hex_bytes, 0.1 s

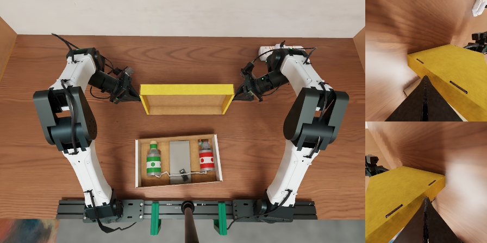R 203 698 337, -75 65 -13, 66 74 -12, 0. L -156 697 331, 75 65 -12, 67 -73 15, 0. Camera 790, 1 95 32, 100 -1 0

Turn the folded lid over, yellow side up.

7FD7E98148137FE7F5FFF80081D8137F07FD804FFF
